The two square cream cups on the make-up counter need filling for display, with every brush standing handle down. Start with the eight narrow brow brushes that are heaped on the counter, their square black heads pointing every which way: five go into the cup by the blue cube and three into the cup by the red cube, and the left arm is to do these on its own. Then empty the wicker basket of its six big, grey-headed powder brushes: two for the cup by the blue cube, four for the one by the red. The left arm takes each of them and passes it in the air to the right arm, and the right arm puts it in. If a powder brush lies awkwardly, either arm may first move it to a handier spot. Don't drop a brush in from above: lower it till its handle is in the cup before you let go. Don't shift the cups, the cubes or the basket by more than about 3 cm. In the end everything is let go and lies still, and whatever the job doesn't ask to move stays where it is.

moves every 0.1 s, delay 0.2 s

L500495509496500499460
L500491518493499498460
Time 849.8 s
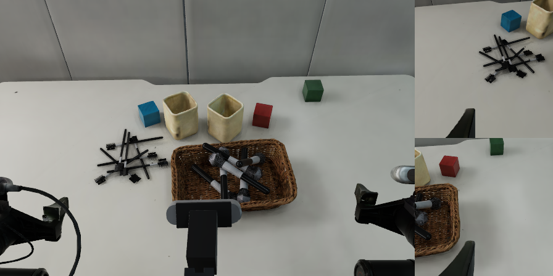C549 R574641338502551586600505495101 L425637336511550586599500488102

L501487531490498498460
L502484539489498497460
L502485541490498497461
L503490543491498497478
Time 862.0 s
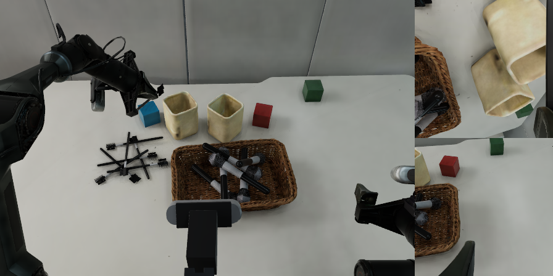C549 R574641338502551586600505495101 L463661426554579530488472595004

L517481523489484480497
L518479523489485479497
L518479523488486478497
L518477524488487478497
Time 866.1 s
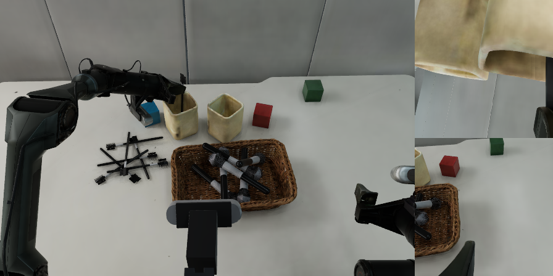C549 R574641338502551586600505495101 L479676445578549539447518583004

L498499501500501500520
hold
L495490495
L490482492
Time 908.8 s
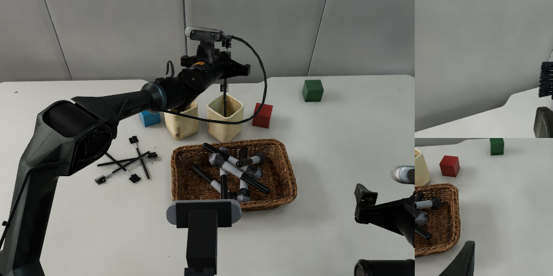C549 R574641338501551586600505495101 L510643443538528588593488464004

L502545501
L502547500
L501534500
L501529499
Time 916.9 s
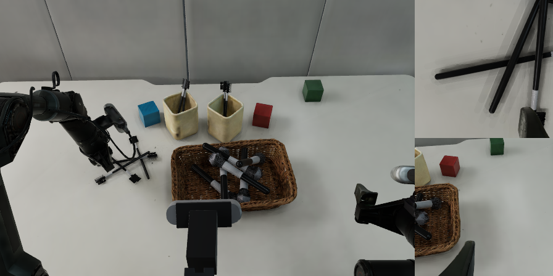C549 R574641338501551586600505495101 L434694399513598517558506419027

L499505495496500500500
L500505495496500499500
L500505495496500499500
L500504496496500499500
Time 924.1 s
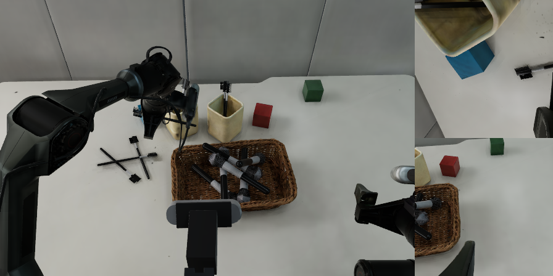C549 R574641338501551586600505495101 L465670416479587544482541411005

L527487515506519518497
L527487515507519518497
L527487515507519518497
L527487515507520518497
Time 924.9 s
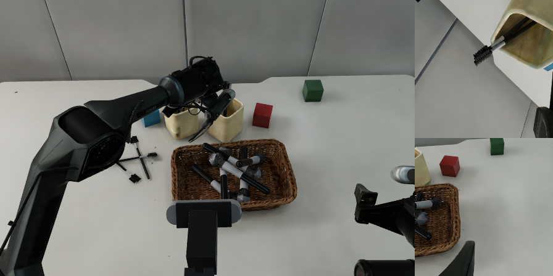C549 R574641338501551586600505495101 L482660426476569568434540436005

L530486516507520518497
L530485516507520518497
L531485516507520519497
L533485516508521519497
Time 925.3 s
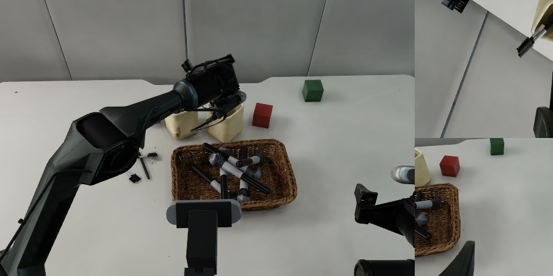C549 R574641338501551586600505495101 L490654431479559578417531454005

L534486516508521518497
L535486516508522518497
L533489515507521517497
L532492514507520517497
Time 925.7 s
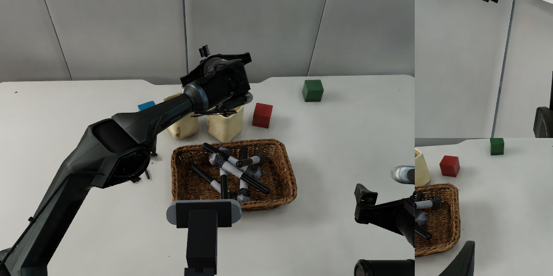C549 R574641338501551586600505495101 L499648437486549586405518474005

L525506510506515513497
L520520507504511510497
L514534504502507505497
L510544501500504503497
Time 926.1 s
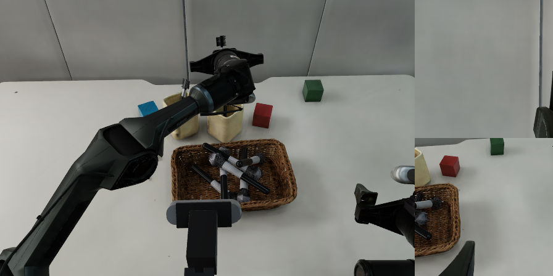C549 R574641338501551586600505495101 L506646441495542591400505492005

L508549500500503502497
L507549500500503502497
L506536500500503502497
L506533500
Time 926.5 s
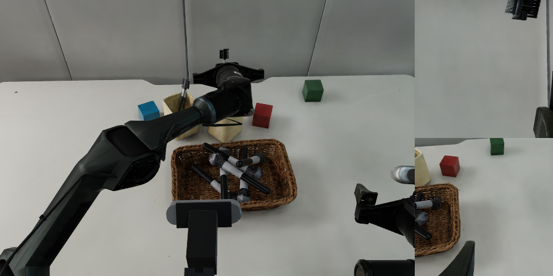C549 R574641338501551586600505495101 L507657442496541591400502495005

L505530500
L504530500
L504528499
L503525499
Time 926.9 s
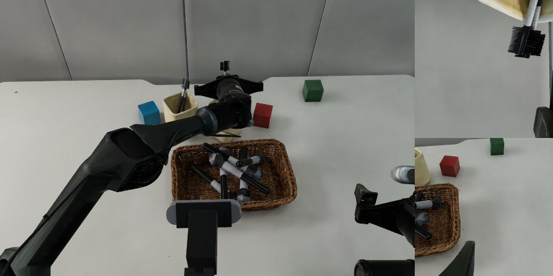C549 R574641338501551586600505495101 L508665442496540592400502495005

L503522500
L503520500
L502519499
L502519499
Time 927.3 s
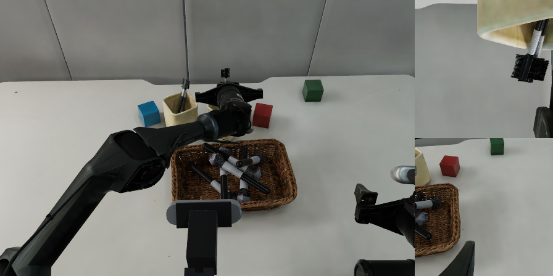C549 R574641338501551586600505495101 L509671442497540592400502496005

L502519499
L502519499
L502517499
L501514499
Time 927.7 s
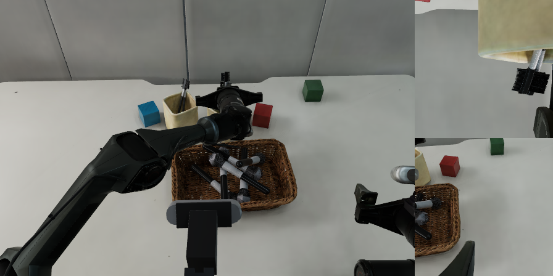C549 R574641338501551586600505495101 L509673442497540592400502496005

L501511499
L501510499
L501510500
L501510499
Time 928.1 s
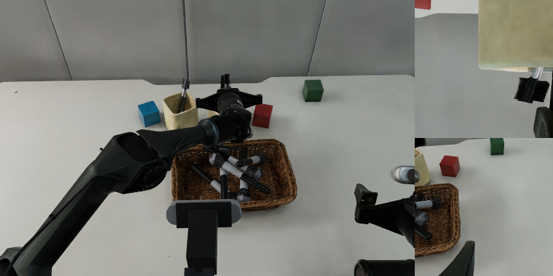C549 R574641338501551586600505495101 L509675442498540592400502496005

L501509500
L500506500
L500503500
hold
hold
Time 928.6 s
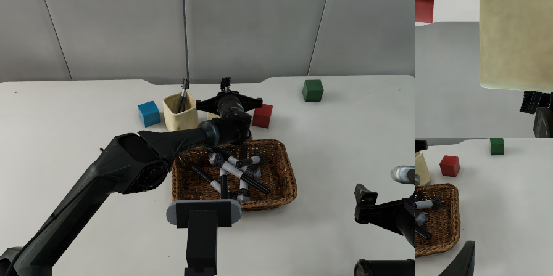C549 R574641338501551586600505495101 L509677442498541591400501498005

hold
L499499500500499500529
L499499500500499500529
L499498500500500500520
L499498500
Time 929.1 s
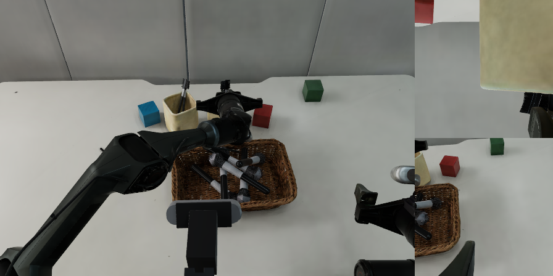C549 R574641338501551586600505495101 L509677442498541591400501498021

L500491492
L500482485
L497470476499497497500
L495459469499493494500
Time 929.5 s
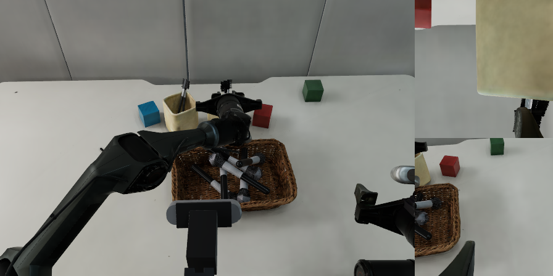C549 R574641338501551586600505495101 L508678441498542591400499498032

L487466471496487490494
L478479477493483488494
L472493483491480486500
L469501486490479486500
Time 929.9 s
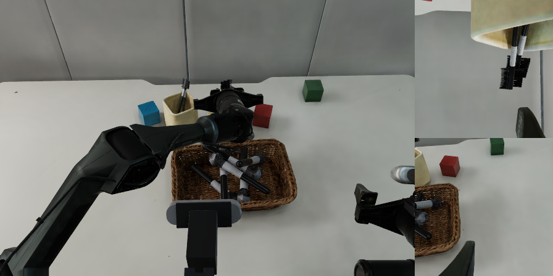C549 R574641338501551586600505495101 L507668433494544590400504491028

L469505487490478486500
L468505488490478486500
L467505489490477485500
L469504489491477485500
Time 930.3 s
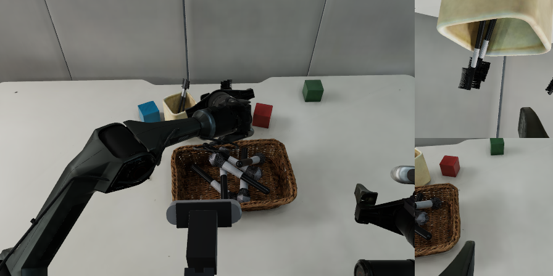C549 R574641338501551586600505495101 L499669428482554582406514470027

L470504489491478485500
L471505489491478485500
L472506489491478485500
L472508488491478485500
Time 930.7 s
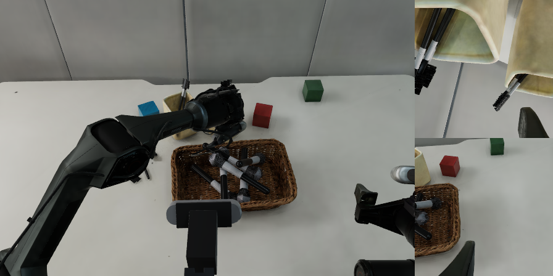C549 R574641338501551586600505495101 L489673425472565570418521448027

L472509488491478485500
L472511487491478485500
L471513487490478485500
L472514486490478486500
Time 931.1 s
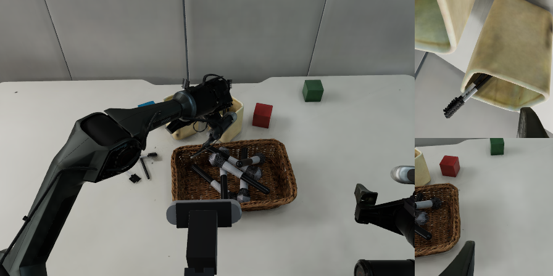C549 R574641338501551586600505495101 L481676423468576557435526429027

L472514486490478486500
L473514486490478486500
L474514486490478486500
L475514486490478486500
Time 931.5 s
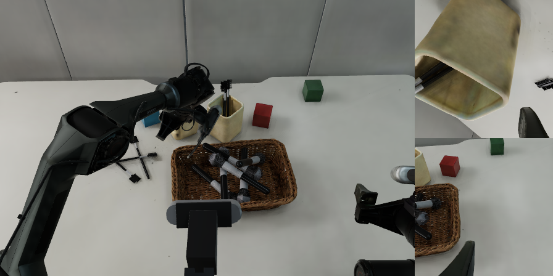C549 R574641338501551586600505495101 L472681420468585541457526414027

L475515486490478486500
L476515486490478485500
L477515487491478485500
L479514488492480486500
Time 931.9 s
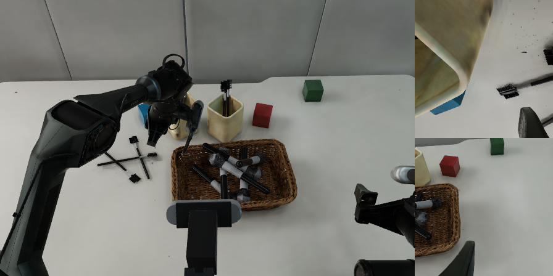C549 R574641338501551586600505495101 L462687416472593524481520404027

L488509492495485489500
L491506494496487490500
L493505495497489491500
L494504495497489491500
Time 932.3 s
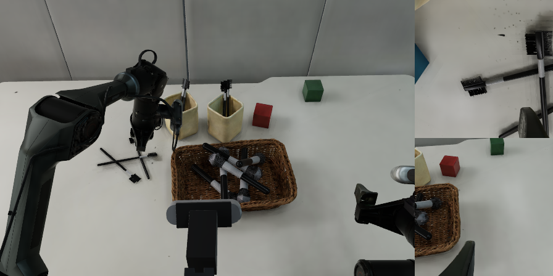C549 R574641338501551586600505495101 L454692413478597510503511401027

L494504496497490492500
L497501497498492494500
L499500497499493494500
L499501497499494495500
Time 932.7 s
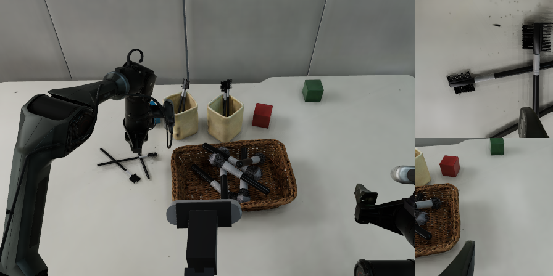C549 R574641338501551586600505495101 L451694411484599504513507401027

L498502497498493494500
L498501497498493494500
L498501498499493495500
L500500498499496496500
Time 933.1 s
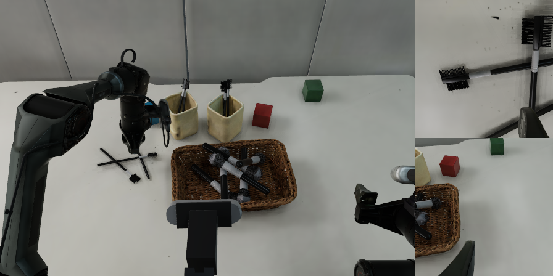C549 R574641338501551586600505495101 L449695411487599501518504402027

L502499499500497497500
L504498500500498497500
L504497499
L505497499
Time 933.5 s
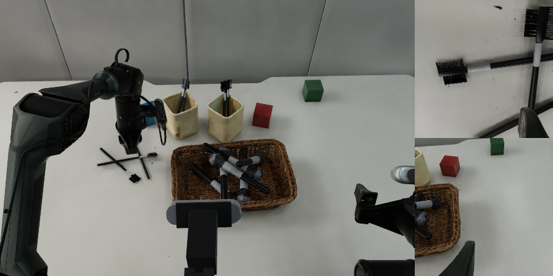C549 R574641338501551586600505495101 L448696410489599500522502402027

L505497500
L503498500
L502498500
L501498501
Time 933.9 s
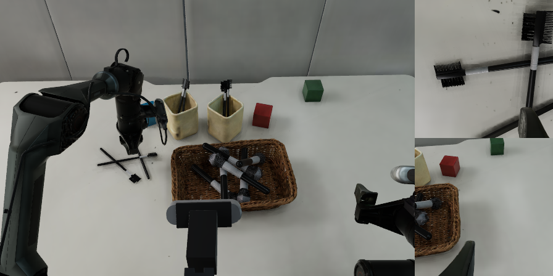C549 R574641338501551586600505495101 L448696410491600499523501403027

hold
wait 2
L499507501
L498515501501499500500
L497523501
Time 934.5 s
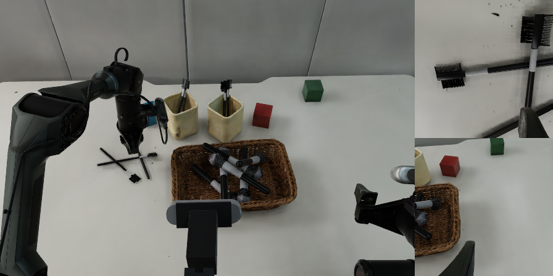C549 R574641338501551586600505495101 L449695410492600500523502403027

L496530500
L496531499
L496529498
L497523498
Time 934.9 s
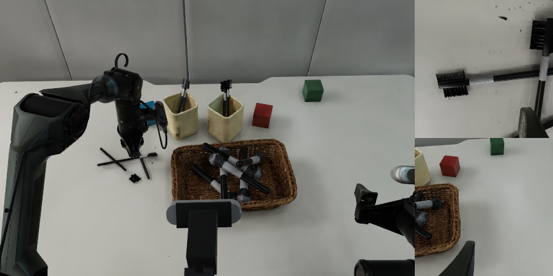C549 R574641338501551586600505495101 L449700411493600502524503403027

L497518498
L497513498
L497510498
L497508498
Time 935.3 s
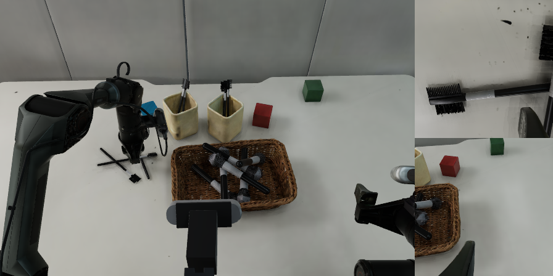C549 R574641338501551586600505495101 L448706411493600502524503403027

L497507498
L497507497
L497507497
L498506498
L498504499
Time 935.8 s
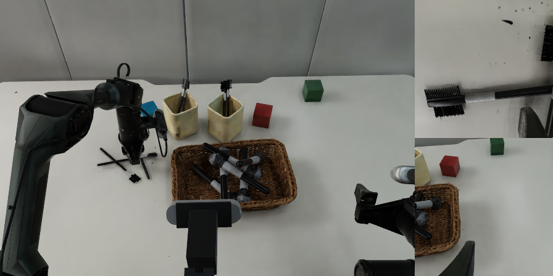C549 R574641338501551586600505495101 L448707411493600501524503403027

L499502499500500501474
L499500500500500501474
L500499500500500501488
hold
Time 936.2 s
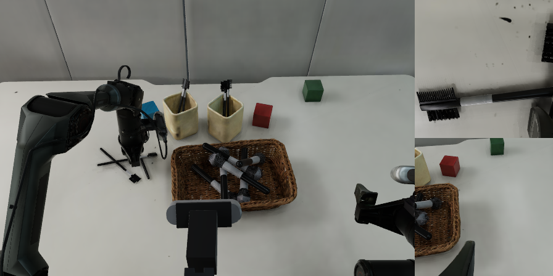C549 R574641338501551586600505495101 L448708410492600500525502403009

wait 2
L500495501
L500490501
L500482501
L500475501
L501463501
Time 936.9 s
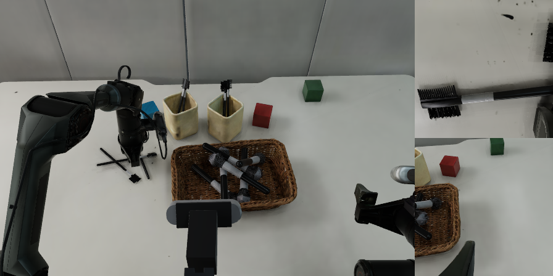C549 R574641338501551586600505495101 L447708410491600500525502403005

L501455501
L501454500
L501457499
L501470499
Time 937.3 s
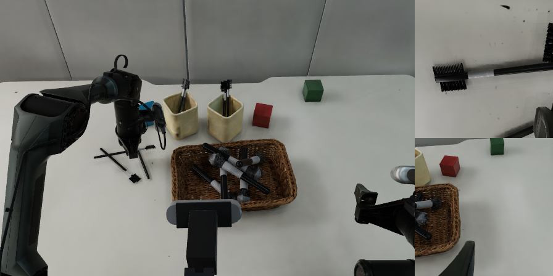C549 R574641338501551586600505495101 L447698411491600500526503403005

L501482499
L502490499
L502493499
L502493500
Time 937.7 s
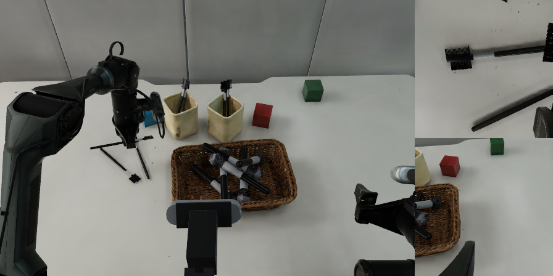C549 R574641338501551586600505495101 L447691411490600501526503403005

L502494500
L502496500
L502497500
L502499500
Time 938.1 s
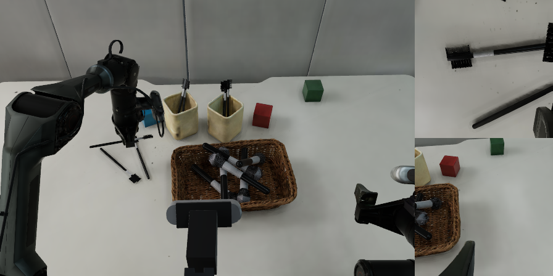C549 R574641338501551586600505495101 L447690411490600501525503403005

hold
hold
hold
L503497502503498498497
